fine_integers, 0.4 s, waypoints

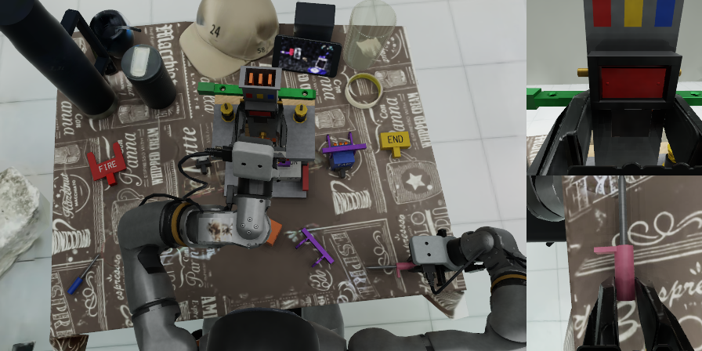R 155 -282 36, -15 47 -87, 99 2 -16, 14. L 356 16 345, 99 -7 15, -7 -100 1, 44. Camera 103 1 873, 27 2 -96, 1 -100 -2
15490,-28157,3649,-18949,-18629,-3160,1393,35616,1568,34538,20117,-592,23275,4409

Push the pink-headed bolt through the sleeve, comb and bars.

15498,-28171,3639,-18955,-18628,-3150,0,35788,1565,33251,20428,-190,23557,0
